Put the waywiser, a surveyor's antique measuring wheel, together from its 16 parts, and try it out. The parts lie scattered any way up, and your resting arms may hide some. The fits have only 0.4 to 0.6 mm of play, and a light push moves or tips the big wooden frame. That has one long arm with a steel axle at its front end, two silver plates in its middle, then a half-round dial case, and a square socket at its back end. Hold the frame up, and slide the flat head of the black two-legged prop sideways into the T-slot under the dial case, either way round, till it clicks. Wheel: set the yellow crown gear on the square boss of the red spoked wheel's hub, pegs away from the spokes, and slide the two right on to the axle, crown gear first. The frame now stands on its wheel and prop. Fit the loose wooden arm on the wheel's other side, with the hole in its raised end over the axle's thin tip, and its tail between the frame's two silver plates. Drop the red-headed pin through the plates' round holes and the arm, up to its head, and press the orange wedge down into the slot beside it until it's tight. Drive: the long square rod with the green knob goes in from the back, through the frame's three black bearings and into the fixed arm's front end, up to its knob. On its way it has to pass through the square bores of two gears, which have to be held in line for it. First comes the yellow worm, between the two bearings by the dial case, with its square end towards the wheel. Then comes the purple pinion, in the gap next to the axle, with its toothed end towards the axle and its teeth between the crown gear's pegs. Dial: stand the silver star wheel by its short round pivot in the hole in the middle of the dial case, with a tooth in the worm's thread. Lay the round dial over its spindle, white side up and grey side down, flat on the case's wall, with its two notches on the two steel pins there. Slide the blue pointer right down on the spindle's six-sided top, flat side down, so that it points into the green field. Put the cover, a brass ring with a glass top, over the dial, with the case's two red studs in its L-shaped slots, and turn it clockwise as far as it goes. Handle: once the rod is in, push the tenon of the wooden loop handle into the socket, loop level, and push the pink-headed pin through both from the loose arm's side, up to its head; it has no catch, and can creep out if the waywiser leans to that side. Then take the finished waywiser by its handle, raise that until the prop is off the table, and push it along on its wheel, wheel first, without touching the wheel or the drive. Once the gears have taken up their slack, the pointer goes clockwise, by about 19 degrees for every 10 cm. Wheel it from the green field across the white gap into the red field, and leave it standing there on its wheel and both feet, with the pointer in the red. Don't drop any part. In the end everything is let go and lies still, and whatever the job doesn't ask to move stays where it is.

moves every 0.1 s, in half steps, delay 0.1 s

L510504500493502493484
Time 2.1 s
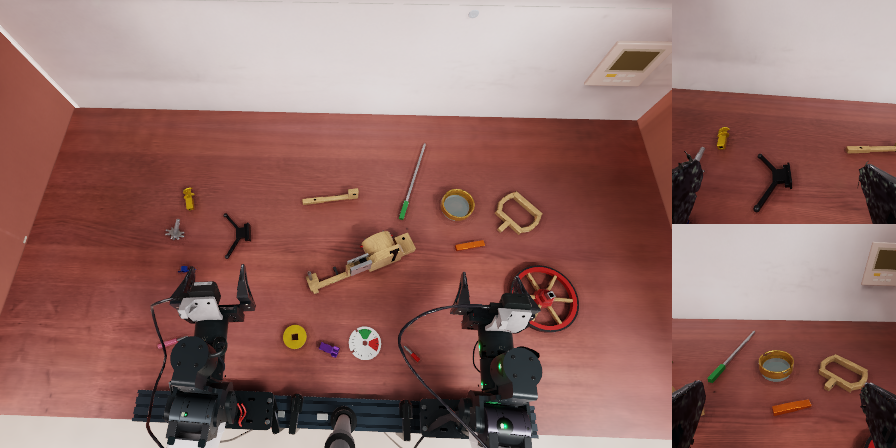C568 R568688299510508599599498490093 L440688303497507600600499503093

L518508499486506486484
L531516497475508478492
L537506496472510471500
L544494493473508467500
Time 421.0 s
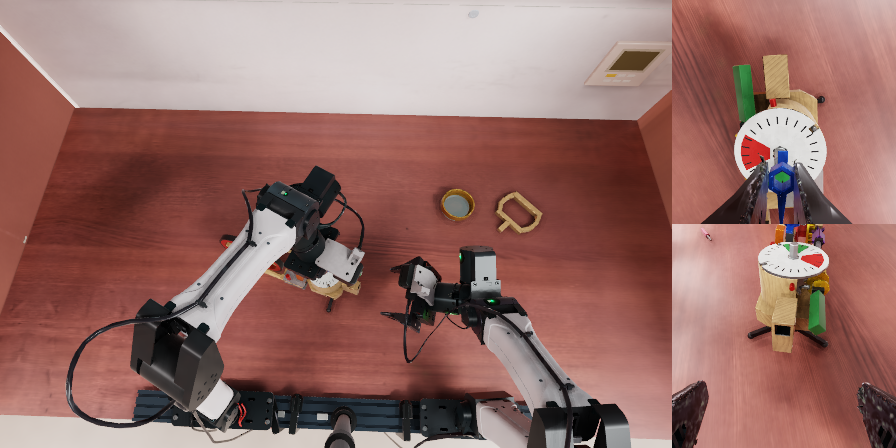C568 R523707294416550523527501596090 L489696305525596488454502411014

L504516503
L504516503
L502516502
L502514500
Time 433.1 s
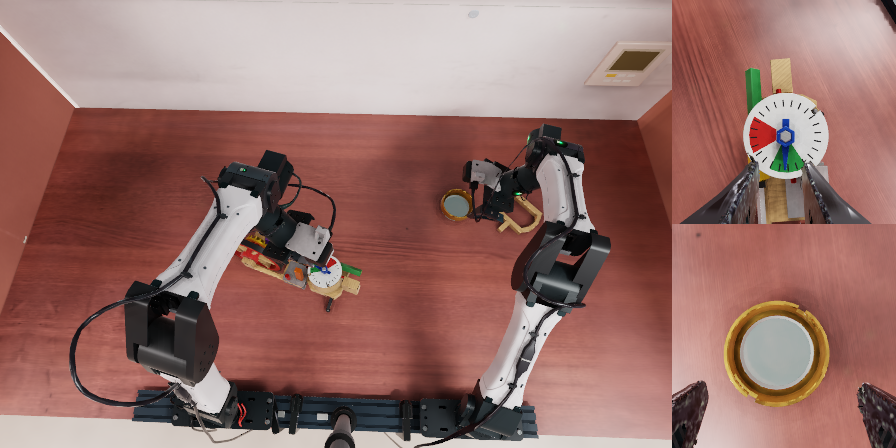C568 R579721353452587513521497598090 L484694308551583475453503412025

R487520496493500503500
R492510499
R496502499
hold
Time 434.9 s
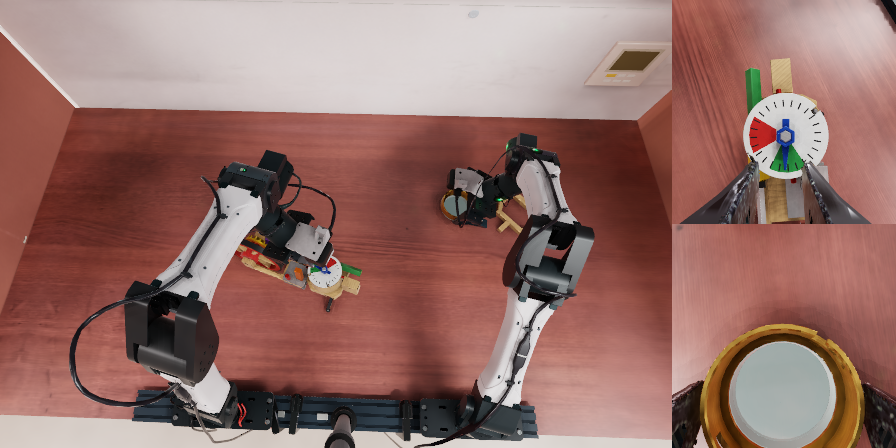C568 R572732353451587509519500598090 L484694308551583475453503412025

R496504499
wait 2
R498504500
R498504500
hold
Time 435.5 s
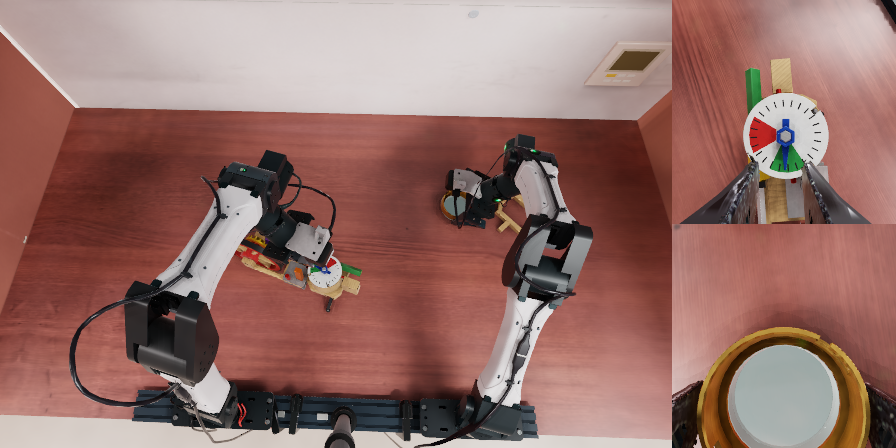C568 R572732353451587509519500598090 L484694308551583475453503412025

hold
hold
hold
R500500500500500500460
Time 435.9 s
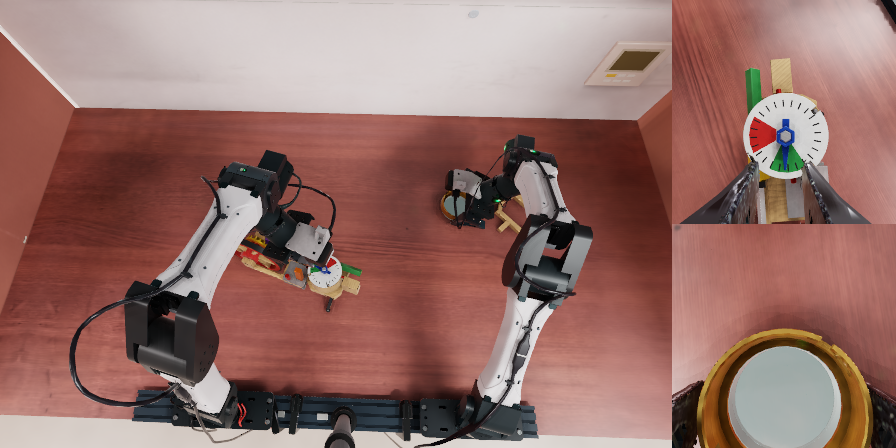C568 R572732353451586509519500598090 L484694308551583475453503412025

R500500500498500500460
R500500500498500500460
R500500500500500500460
R502500502500500500460
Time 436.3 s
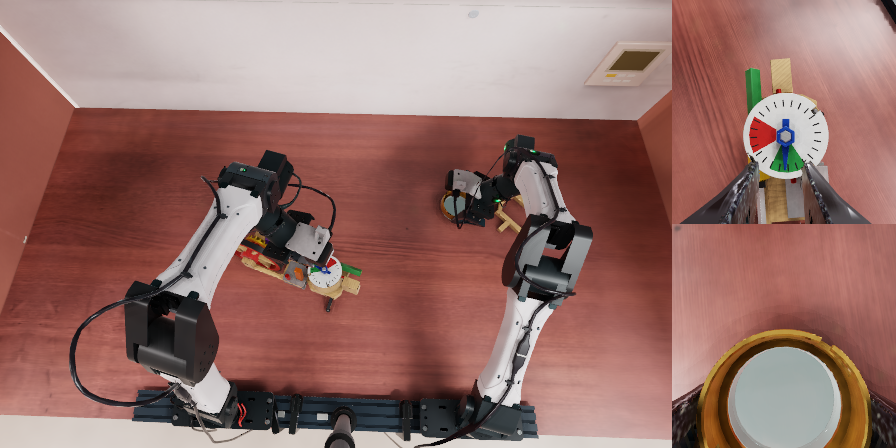C568 R572732353450586509519500598079 L484694308551583475453503412025

hold
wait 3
R503484509504500499490 L478486496501492496540
R506468513508500499490 L456472495501486492540
R510442514510500500490 L421450497506474487540
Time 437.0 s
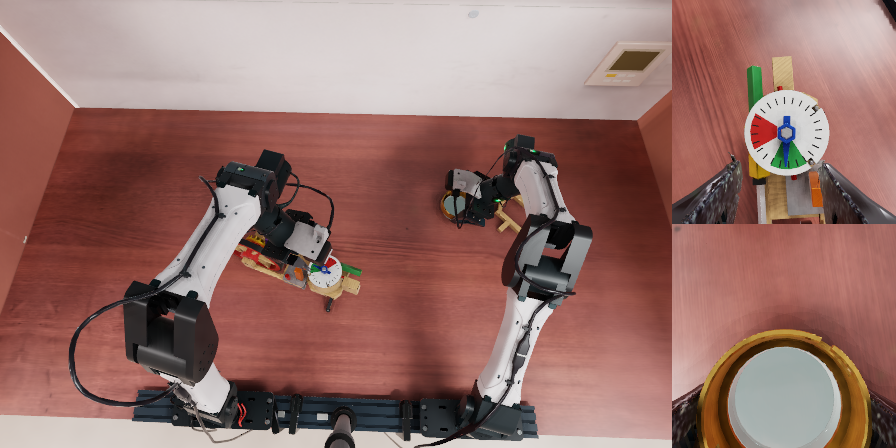C568 R572732353450586509519501598079 L481694310552582477457502410063

R512418516514500502490 L404432494513468484530
R505406519516500503490 L409430489517468485518
R493400517516502503490 L424440483516472487500
R488396514514504502490 L437452477512476488500
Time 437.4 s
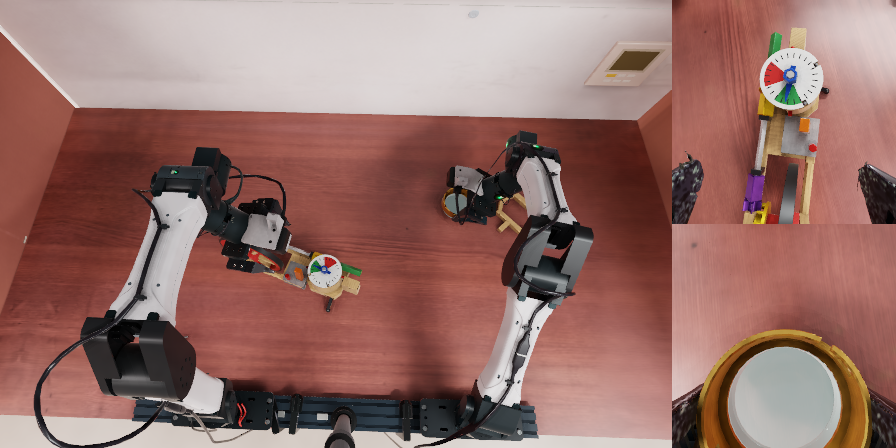C568 R571728352449586507519503598079 L466685311560580493474511404092

R475384502511510506490 L437454473512476488500
R464368496511516510490 L438454469514476488500
R455362489508516511490 L446458469516478490500
R449362477506518513490 L459464467515478494500
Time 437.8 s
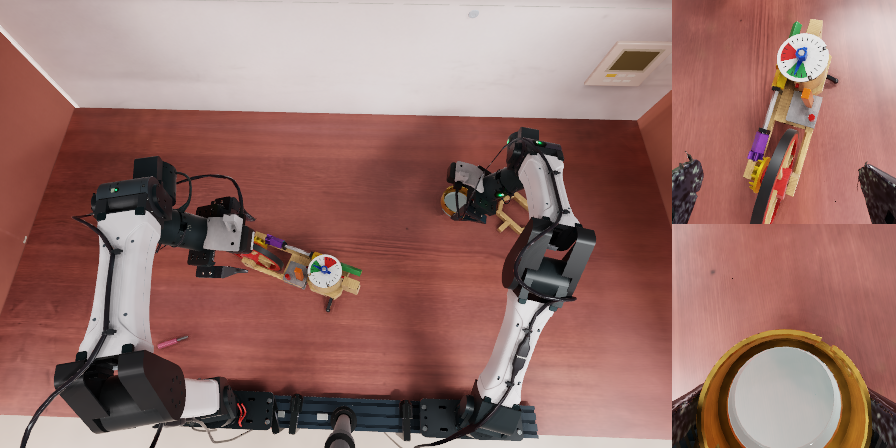C568 R568722351447585507524507597079 L453677310564576509492518402092

R447370475504522515490 L467470466513478496500
R446372471501524516490 L469472465512476498500
R444370472501524518490 L490478460513480506500
R440368470499524518490 L511486455512482512500
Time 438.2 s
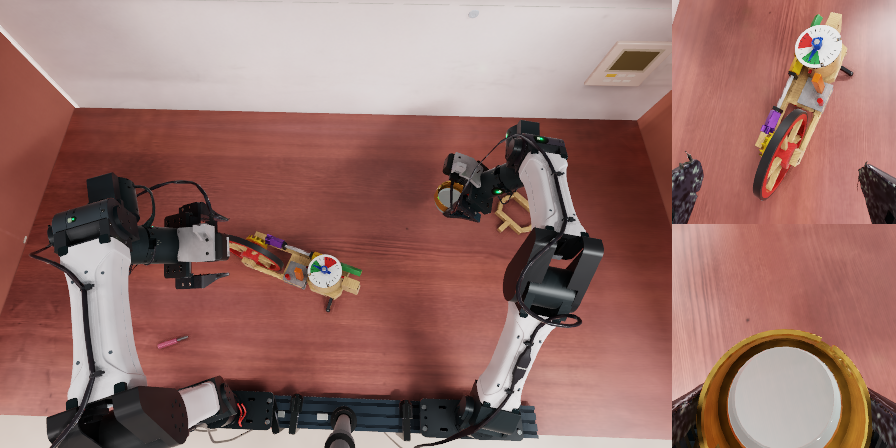C568 R560708347442581509534513593079 L445671305562574526506529404092

R438370469499524520490 L522492455512482516500
R439370474499524520490 L531502461510480516500
R441368478501522520490 L540508466510480516500
R442368480503522521490 L546512469508478513500
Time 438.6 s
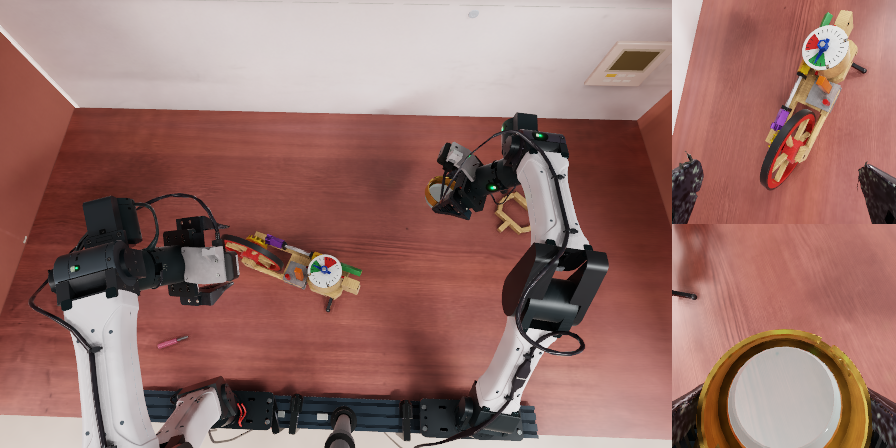C568 R552697344438578511542521589079 L450668302555574538507541409092

R440368480501520520490 L545510471507474505500
R437362475500520522490 L543508475508472499500
R437360475500520522490 L540506478509472495500
R437356473500520522490 L536502480510472489500
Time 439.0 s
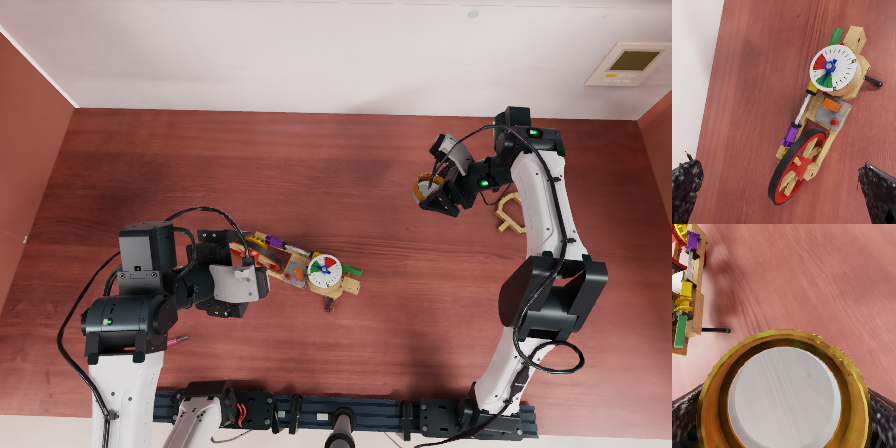C568 R542686340433573510549534581079 L461665298551569552510555417092

R436352469500520524490 L530498479509472483500
R437354465500518524490 L528496480510472479500
R438356457498518526490 L523494482508476475500
R441358454496516526490 L519494481507476473500
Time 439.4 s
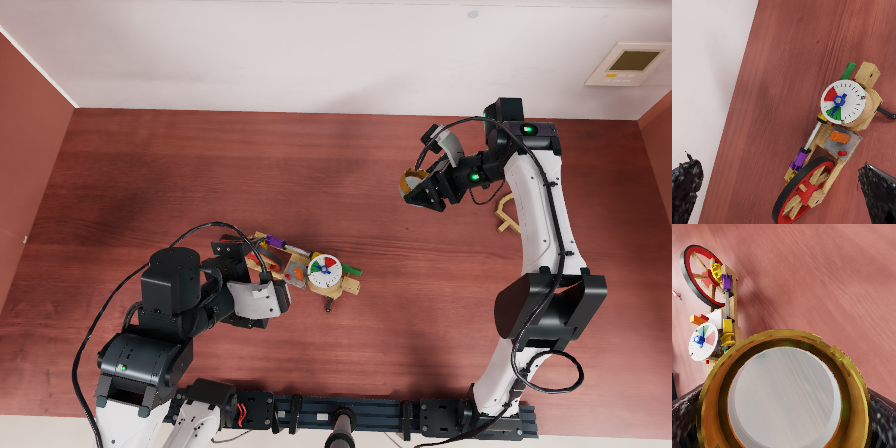C568 R532675337428568510552545572079 L469661295554557562521563425092

R441358450494516525490 L517492481505478470500
R444360446494514525490 L517494483503480470500
R445362440494514525490 L513492484501482468500
R448362437494512525490 L509490483501482468500
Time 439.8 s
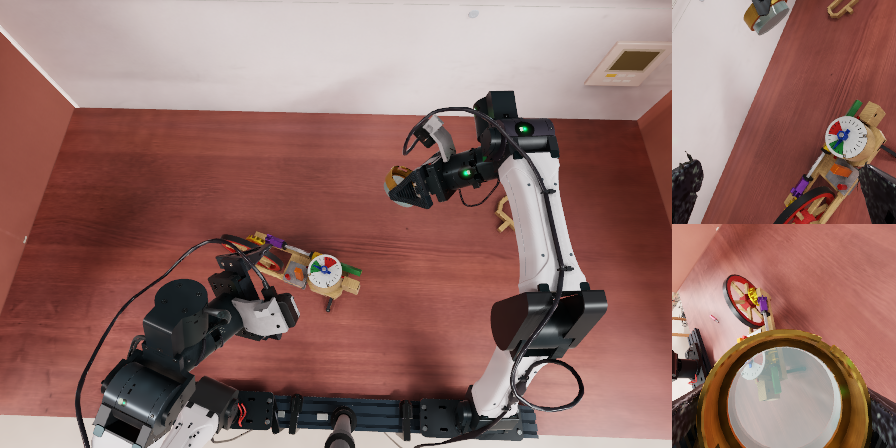C568 R524663331423563507553558561079 L474656291560543568533564430092

R449362431492512525490 L509490483500486465500
R451364427491510527490 L507490483500486465500
R452368423490510527490 L507492485498488465500
R449378417483510528490 L509488483497490459500
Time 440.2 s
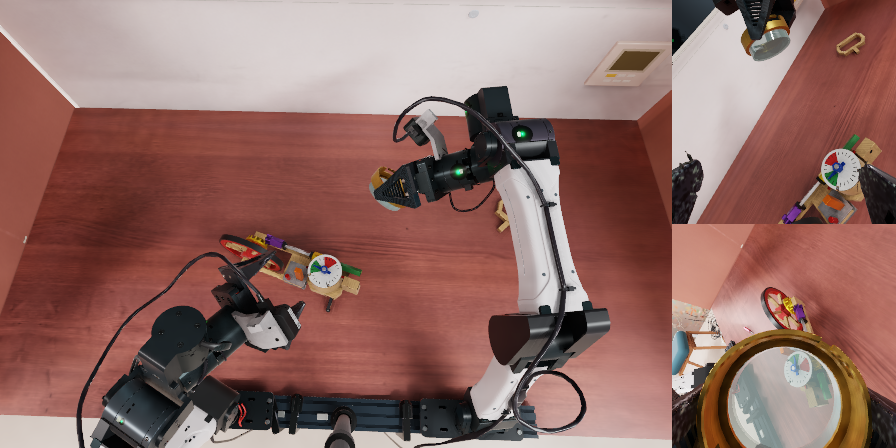C568 R516652324418557505551570550079 L478652287566529569544560433092

R446388412477508529490 L509486483495490455500
R440400407471508530490 L509486483492492450500
R438416407465506529490 L508488487490494448500
R459436426472504522490 L501500496490492464500
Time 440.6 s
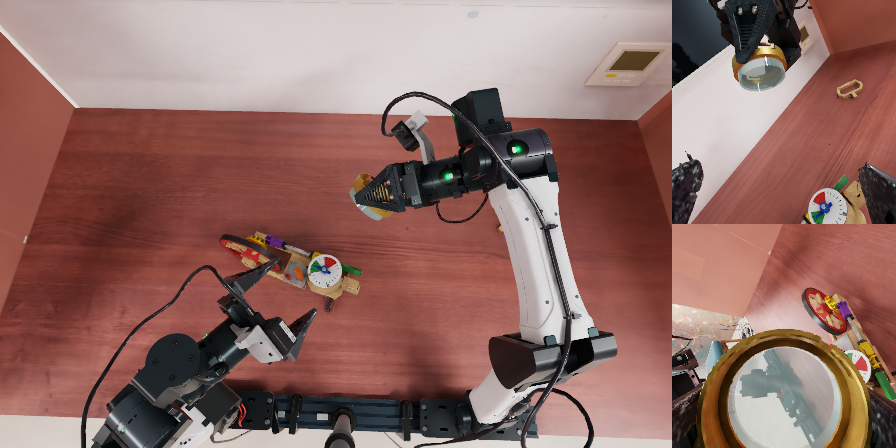C568 R506642315412548500545582536079 L483646283573509568556549433092

R459460430470504521490 L502504498486496463500
R455478432468502521490 L506498499488498460500
R465476431473500518490 L502502498489498468500
R468486434471500514490 L506508501487500467500
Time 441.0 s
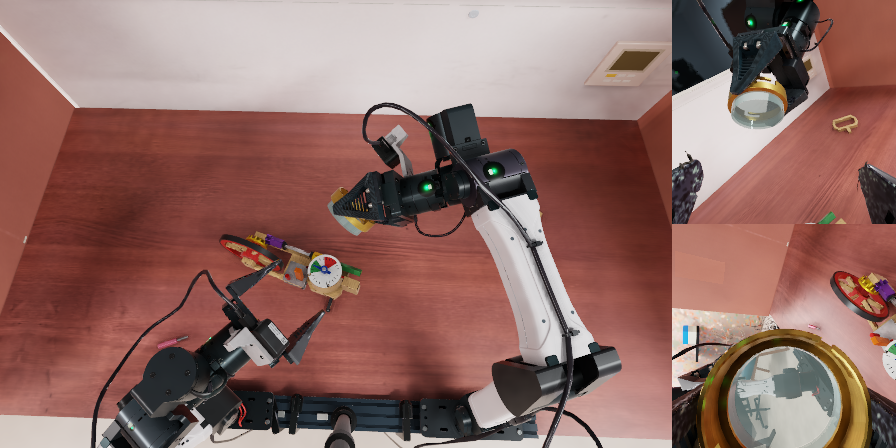C568 R499644310410543494541589522079 L485644282575499567562538431092

R469498442474502512490 L509506506488502464500
R473500443476500510490 L509510506487502469500
R488484451482500509490 L512524516485504471500
R502464464494502509490 L516528527487504467500
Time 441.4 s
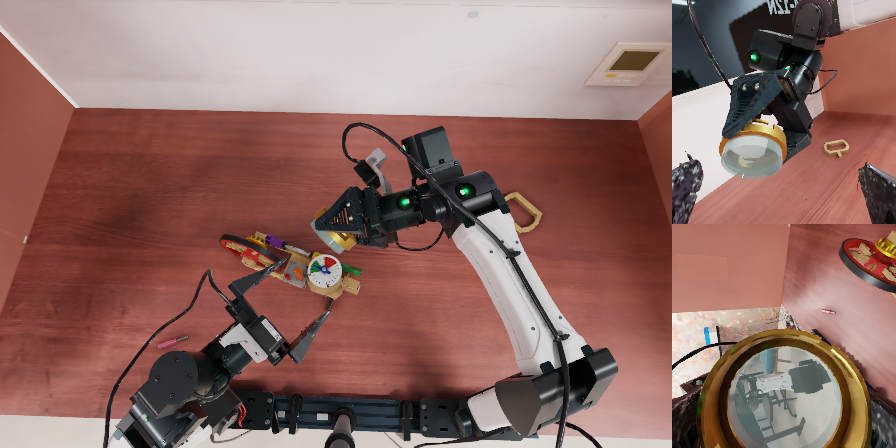C568 R492650305409540488539592506079 L487641283575487565566526429092

R507452469506500511490 L516544537486506471500
R507450469511498510490 L515560545485506479500
R507452469513498510490 L505564541487506482500
R507454471513498510490 L500564535490508484500
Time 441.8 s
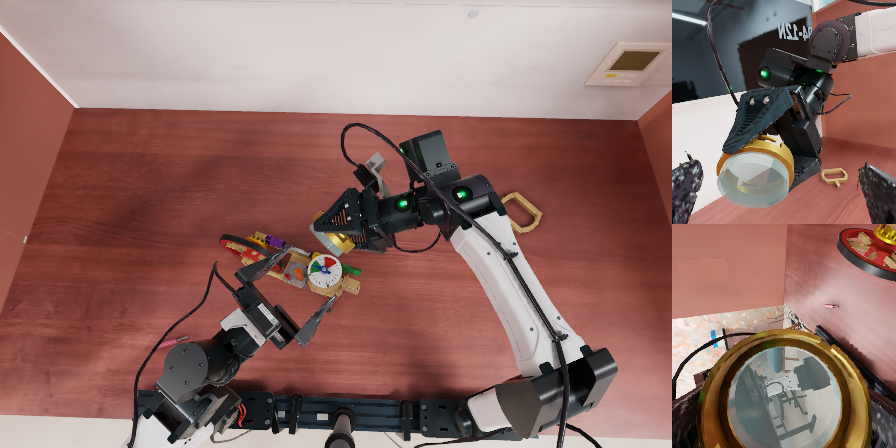C568 R492650305409539487539592501079 L489643290573473563568515429092

R506458475511498508490 L495562530492508487500
R505470483507498505490 L496560526492510489500
R501488492 L500550514489508494500
L509534510490506498500
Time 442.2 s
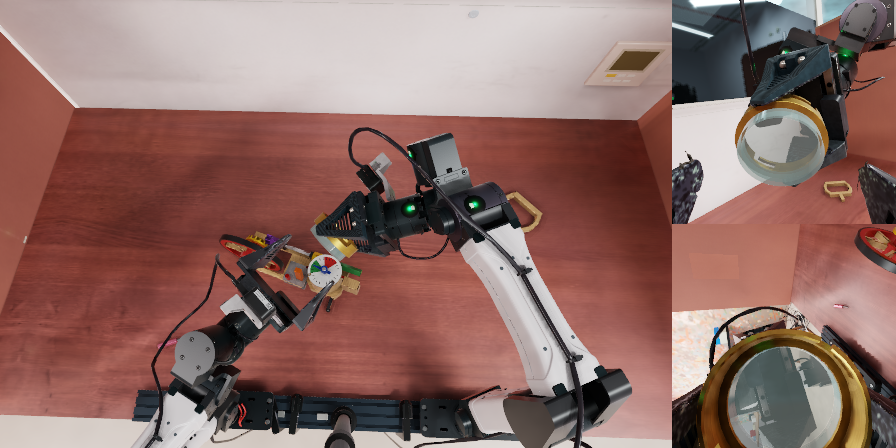C568 R493645301407536488535593505079 L488649295572468562567512427092

L509510506494504497500
L509504510497500495500
L507494507
L505486507503498494500
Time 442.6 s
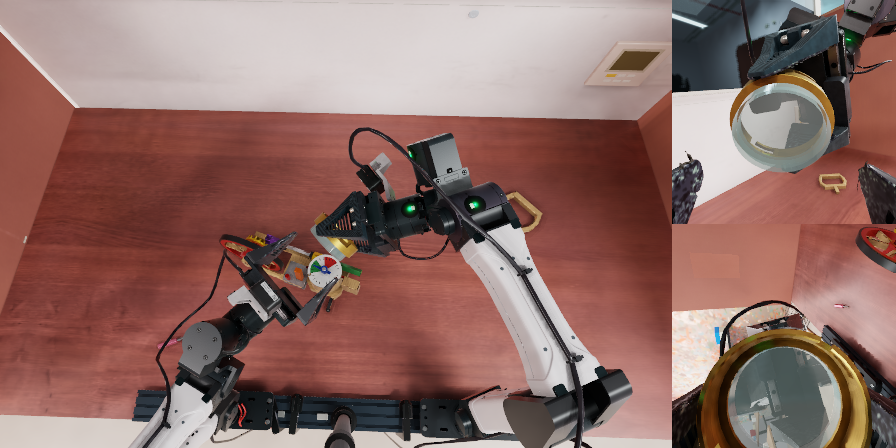C568 R493645301407536488535593505079 L490652297574471561566511426092

L505478507505498493500
L505472507505498493500
L503472505505496495500
L500472500505496493500
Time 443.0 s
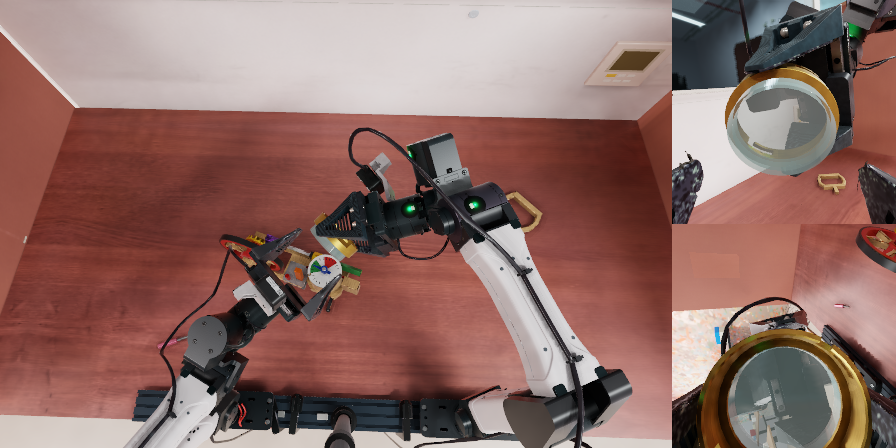C568 R493645301407536488535593505079 L491652298574471560565511425092

L496474497505496493500
L494478501505494495500
L494478501505494495500
L492478501505494495500
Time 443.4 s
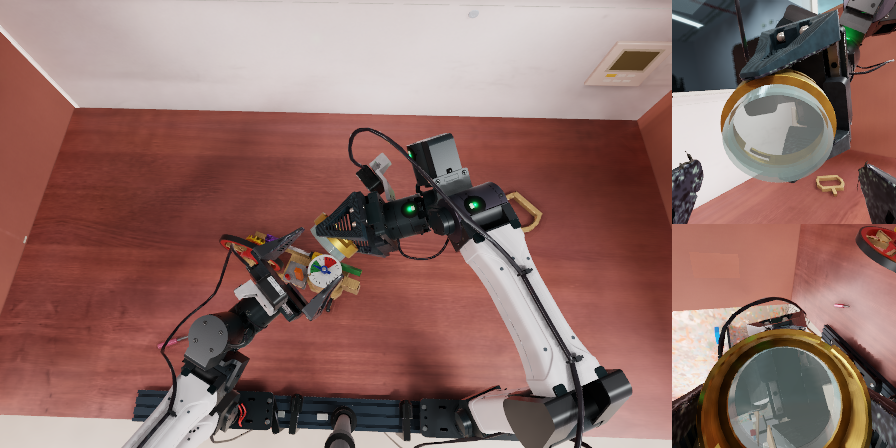C568 R493645301407536488535593505079 L492651298574470560565511425092

L494482499503496494500
L494488499
L496492499
L498496500
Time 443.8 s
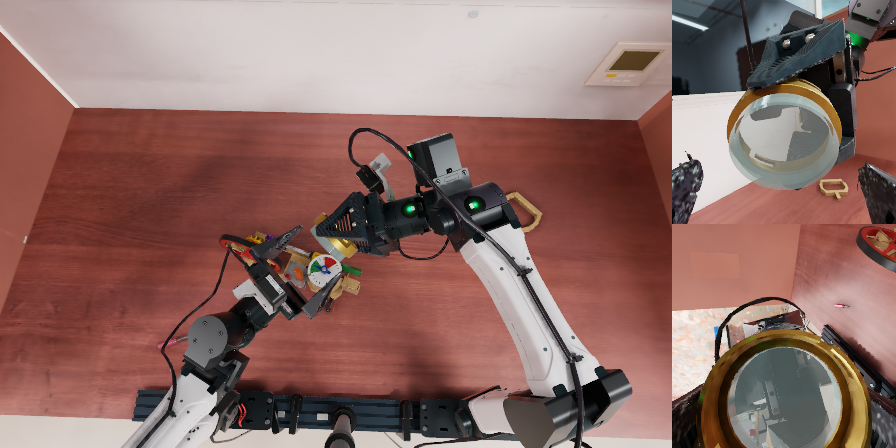C568 R493645301407536488535593506079 L491650299573469561566510426092

hold
hold
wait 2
L513494508
L522488514
